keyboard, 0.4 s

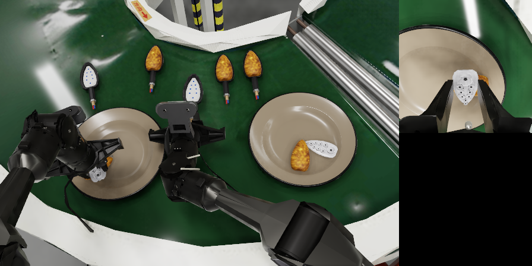R -97 809 468, 4 50 86, -100 1 5, 14. L -304 793 337, -2 99 11, -92 2 -39, 32. Camera 856, -9 88 46, 100 10 0

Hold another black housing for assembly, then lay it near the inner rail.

R> a16 f6 s46 x14 L> d45 r23 w96 i6 e8 j1 x11
